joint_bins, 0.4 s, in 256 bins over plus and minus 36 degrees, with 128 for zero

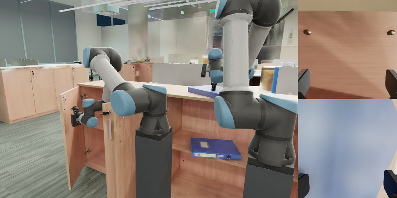R joints -156 -71 119 -181 -100 -80, 545 97 476, 69 12 -72, 71 13 70, 85. L joints -112 -27 88 -61 -282 90, 131 1071 219, 17 99 0, 0 0 100, 85. Camera -803 -215 678, 83 51 -22, 53 -85 0

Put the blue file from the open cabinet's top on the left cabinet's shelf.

128 128 129 127 128 128 255 128 128 128 128 128 128 255
